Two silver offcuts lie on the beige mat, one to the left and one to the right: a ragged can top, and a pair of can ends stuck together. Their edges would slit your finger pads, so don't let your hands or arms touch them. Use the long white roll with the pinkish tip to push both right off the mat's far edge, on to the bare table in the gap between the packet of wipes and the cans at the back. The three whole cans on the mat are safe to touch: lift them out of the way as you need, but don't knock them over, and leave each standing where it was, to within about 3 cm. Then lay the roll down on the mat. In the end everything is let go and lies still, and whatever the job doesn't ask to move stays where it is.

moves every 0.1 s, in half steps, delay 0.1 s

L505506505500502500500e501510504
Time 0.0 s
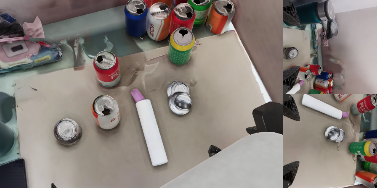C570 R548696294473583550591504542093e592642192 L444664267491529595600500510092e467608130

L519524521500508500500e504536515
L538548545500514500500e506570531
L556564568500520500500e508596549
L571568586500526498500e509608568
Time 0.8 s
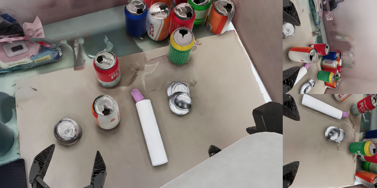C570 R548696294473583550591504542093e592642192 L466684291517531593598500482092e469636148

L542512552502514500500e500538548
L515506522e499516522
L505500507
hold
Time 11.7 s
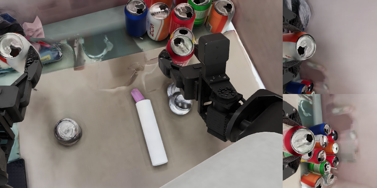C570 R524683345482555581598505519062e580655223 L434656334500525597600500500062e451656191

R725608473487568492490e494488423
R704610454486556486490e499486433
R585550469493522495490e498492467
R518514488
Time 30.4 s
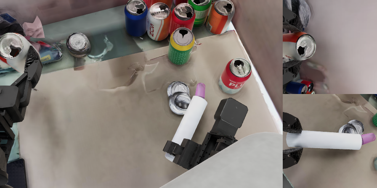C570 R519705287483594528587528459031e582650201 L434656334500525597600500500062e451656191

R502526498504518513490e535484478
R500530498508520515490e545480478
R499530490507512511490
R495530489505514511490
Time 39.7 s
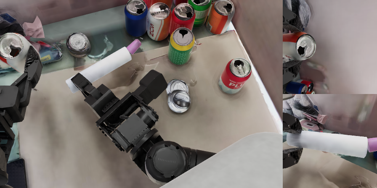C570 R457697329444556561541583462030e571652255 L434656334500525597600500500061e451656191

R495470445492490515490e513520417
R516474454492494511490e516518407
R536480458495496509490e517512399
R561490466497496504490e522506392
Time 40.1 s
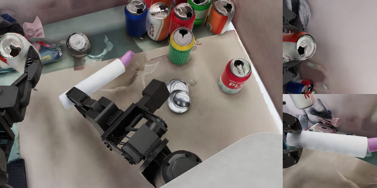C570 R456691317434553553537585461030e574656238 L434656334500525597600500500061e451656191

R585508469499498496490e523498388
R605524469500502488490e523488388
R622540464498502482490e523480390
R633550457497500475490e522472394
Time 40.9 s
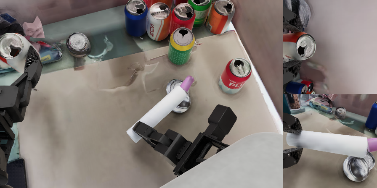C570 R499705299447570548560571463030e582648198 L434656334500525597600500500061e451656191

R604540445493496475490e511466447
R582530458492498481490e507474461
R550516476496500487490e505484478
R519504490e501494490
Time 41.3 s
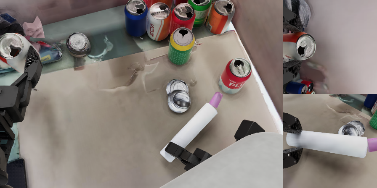C570 R518713289459580543572558462030e585642188 L434656334500525597600500500061e451656191

R502498498
hold
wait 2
R500500502494500501490
R498504502486500500490
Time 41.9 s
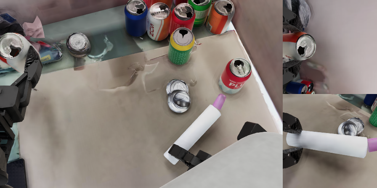C570 R519713288460581542573556461030e585642188 L434656334500525597600500500061e451656191

R497508508478502501490e517528553
R495510509469502502490e523534570
R491512511469500502490
R486508516471504506490
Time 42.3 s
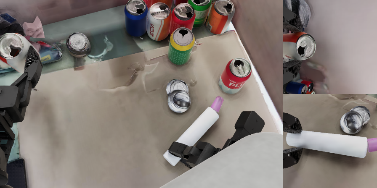C570 R519715287459588526572548450030e587647197 L434656334500525597600500500061e451656191

R483506520475504507490e509524568
R481506524481504504490e521518569
R479504521492498501490
R475502521
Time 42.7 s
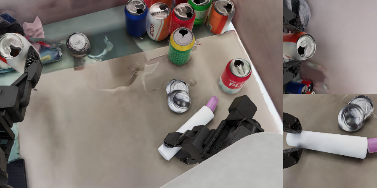C570 R515716291457589513569542441030e587652210 L434656334500525597600500500061e451656191

R477500521
R480500517e523502541
R480500517498500498490e532502549
R480502516499496496490
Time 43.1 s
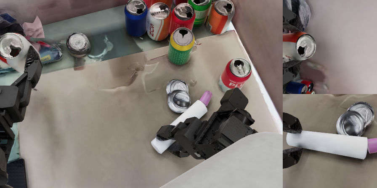C570 R512717295457589512569541440030e588653216 L434656334500525597600500500061e451656191

R472498516
R475500521498498498490e506504549
R475500521496498497490e511502558
R484502514
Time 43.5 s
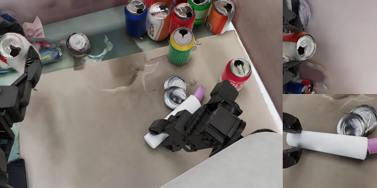C570 R507717299458590510570539440030e589654225 L434656334500525597600500500061e451656191

R482502512500496498490
R482502516
R475500521498498498490e502498549
R475500519e507496553
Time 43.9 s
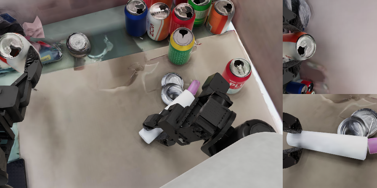C570 R503717302459591509571538441030e588654231 L434656334500525597600500500061e451656191

R477500519500496498490
R482500514
R484502514
R480502516500496500490e499494538
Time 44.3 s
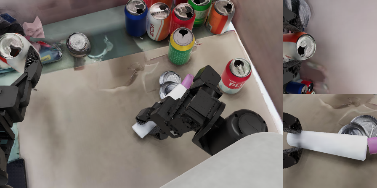C570 R500717305460591508572537442030e587654239 L434656334500525597600500500061e451656191

R477502519e500492546
R479502521
R479502521
R500500500
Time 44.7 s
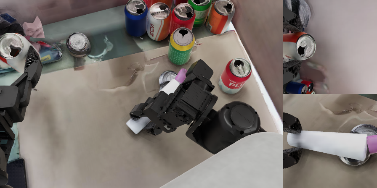C570 R496716308460591507573537443030e587653245 L434656334500525597600500500061e451656191

R500500500
R507506495
R502504502
hold
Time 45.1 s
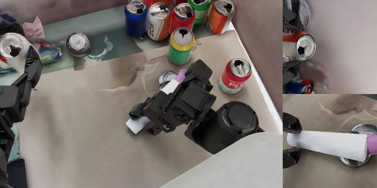C570 R496717308460591507573537443030e586653245 L434656334500525597600500500061e451656191

hold
R497500504500502498490e494502501
R493496507501512496490e483504494
R485490508501522496490e470508482
R479480505503530496490e459512472
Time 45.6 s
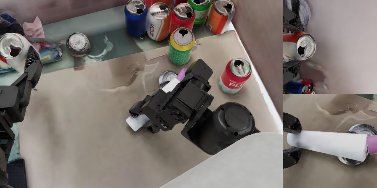C570 R496716310463592511570536438030e583654244 L434656334500525597600500500061e451656191

R477472503503538496490e452512465
R478462499500542500490e448510465
R478454497499542504490e448506465
R484454496499538506490e454504468
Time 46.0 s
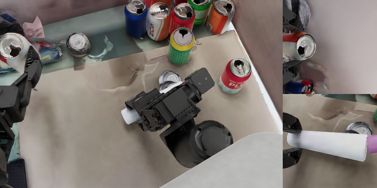C570 R493710312470593522550535421030e574656238 L434656334500525597600500500061e451656191

R487462492499530506490e463502473
R493476493499518504490e478500483
R495490493498506502490e491500493
R499500496
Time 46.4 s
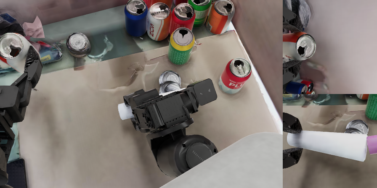C570 R491703312471592527534537413030e568656233 L434656334500525597600500500061e451656191

hold
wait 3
R497506492497506506490e503500492
R491526473485518518490e504500482
R487548444470532526490e508500471
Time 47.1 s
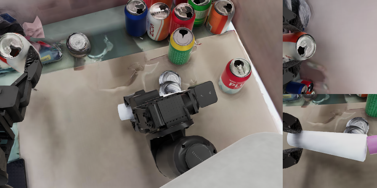C570 R490704311469591526528535411030e567656232 L434656334500525597600500500061e451656191

R497564429462540525490e509500465
R502564426465536520490e509500465
R506548442476524511490e507500475
R504522472490510503490e504500488
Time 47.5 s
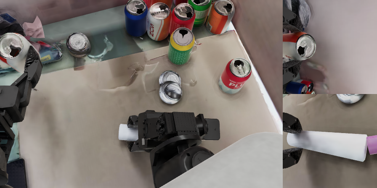C570 R490715299459590515499516401030e569656227 L434656334500525597600500500061e451656191

R501506492
hold
hold
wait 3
R500500500500500500540
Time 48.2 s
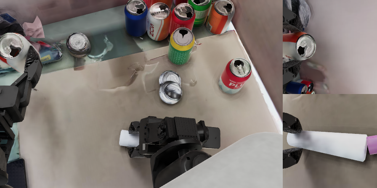C570 R490717296459590514496513401030e569656225 L434656334500525597600500500061e451656191

R500500500500500500540
R500500500500500500540
R500500500500500500540
R500500500500500500527
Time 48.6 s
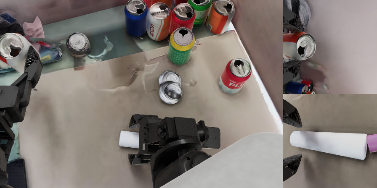C570 R490717296459590513496513401070e569656225 L434656334500525597600500500061e451656191

R500500500500500500517
R500500500500500500507
hold
hold
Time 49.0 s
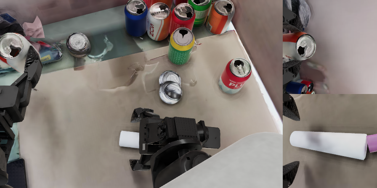C570 R490717296459590513496513401092e569656226 L434656334500525597600500500061e451656191

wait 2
R499480504502498498500
R501460506
R499448522509494493500e515500556
R500450534514492488500e518498579
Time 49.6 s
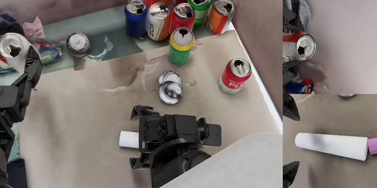C570 R490712297460591514497514401092e569656228 L434656334500525597600500500061e451656191

R496466528511492493500
R495486509
hold
hold
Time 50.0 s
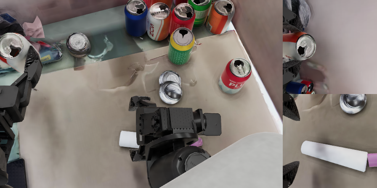C570 R490707301463591517501519402092e571656236 L434656334500525597600500500061e451656191

hold
R505500509504500497500e500500498
R514498534517500494500e503500492
R524494564536498491500e505502480
R537486588550498484500e508502469
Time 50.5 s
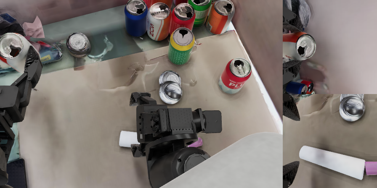C570 R491706307466590527503529404092e571656235 L434656334500525597600500500061e451656191

R544474597559494478500e509502463
R540458596568490475500e510500457
R529448583572482473500e511498449
R511446558571474469500e511496445
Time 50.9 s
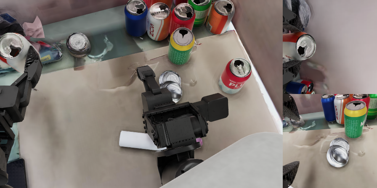C570 R498696328475572565517569430092e573656228 L434656334500525597600500500061e451656191

R494450531565468466500e511494447
R470464500559462465500e511494449
R457484474551458466500e513492449
R448510451538456469500e510490451
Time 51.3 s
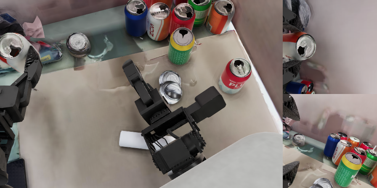C570 R493684333468540586549585479092e576655218 L434656334500525597600500500061e451656191

R449528441528458471500e510490457
R458538438517462476500e509490465
R471538448510472483500e508492473
R488524468505484491500e504494482
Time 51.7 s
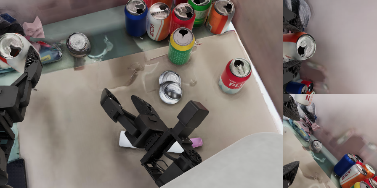C570 R482689322449531580565575512092e578654211 L434656334500525597600500500061e451656191

R498514486501494496500e501498492
R504504499
hold
hold
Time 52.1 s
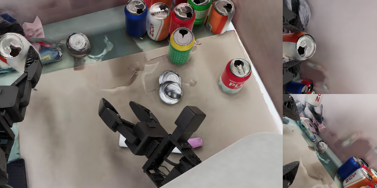C570 R481691319446531578566573516092e578653209 L434656334500525597600500500061e451656191

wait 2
R502496502504500501500e500500498
R505486505510496497500e504498497
R513480508519490492500e509496493
R521470509528486490500e513496490
R526468505534482484500e520494488
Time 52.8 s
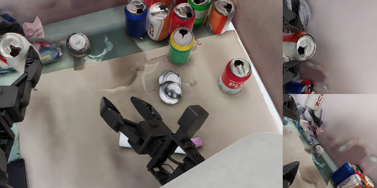C570 R482687320443524578567569528092e579653208 L434656334500525597600500500061e451656191

R527472495539476479500e522492485
R528484486538472473500e524490483
R531500476537468466500e527488481
R537516465533464462500e527488481
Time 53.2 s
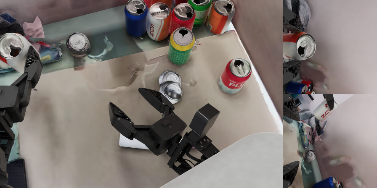C570 R486681317431513571568545558092e583651205 L434656334500525597600500500061e451656191

R544538455528462459500e529486480
R553554450522462456500e529486482
R563568448514464453500e527486481
R573574449508466453500e526484483
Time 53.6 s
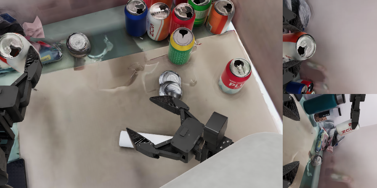C570 R494690307418524552556512582092e589648201 L434656334500525597600500500061e451656191

R579574450504470456500e524486485
R578566456501474462500e520488486
R571556463498480467500e517490490
R560542476497486475500e513492492
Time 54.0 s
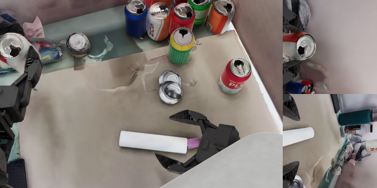C570 R509704296419548534537496593092e593646198 L434656334500525597600500500061e451656191

R536524485498492486500e509494495
R517508496499498494500e504498497
R504502499
hold
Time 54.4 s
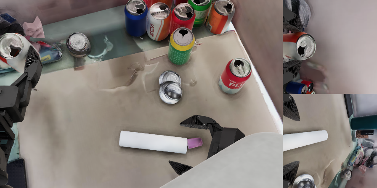C570 R515709294422555530532494595092e594645198 L434656334500525597600500500061e451656191

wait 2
R492520503501488494500e491514521
R477558507502466484500e470538563
R472560512500462484500e462542578
R482528516501480494500e476524547
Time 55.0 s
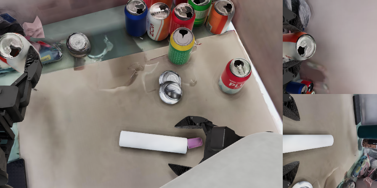C570 R513716293423561518517493598092e591648203 L434656334500525597600500500061e451656191

R492504511
hold
hold
hold
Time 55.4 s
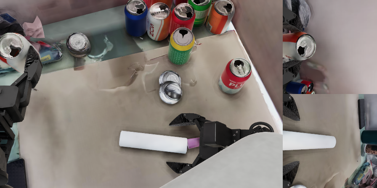C570 R512718294423562514511492599092e589651208 L434656334500525597600500500061e451656191

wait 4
R500498500500500500460
R500500500500500500460
R500500500500500500460
R500500500500500500460
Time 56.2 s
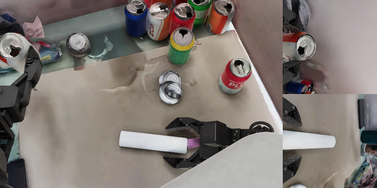C570 R512718295423562514511492599062e589651208 L434656334500525597600500500061e451656191

R500500500500500500460
R500500500500500500460
R500500500500502498461
R500500500500502498461
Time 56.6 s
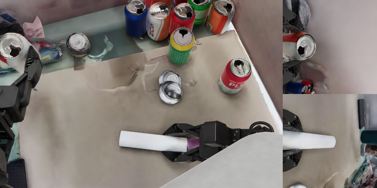C570 R512718295423562514511492599039e589651208 L434656334500525597600500500061e451656191

R498500500500500500461
R501484496498502500490
R503468492496504497490
R511440479493514491490e525480461
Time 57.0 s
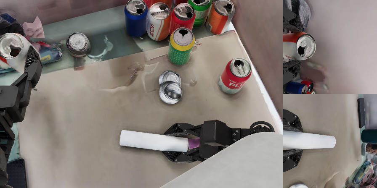C570 R512717294424563514513493599039e589650206 L434656334500525597600500500061e451656191

R520424468490524485490e531470448
R516418458490524485490
R514422457488524486490
R511434461487520490490e516486482
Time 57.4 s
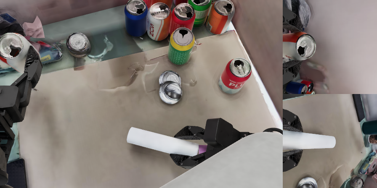C570 R518704289435573521529499596039e592646198 L434656334500525597600500500061e451656191

R506442469491518493490e530492504
R502468482497508496490
R491484493
hold
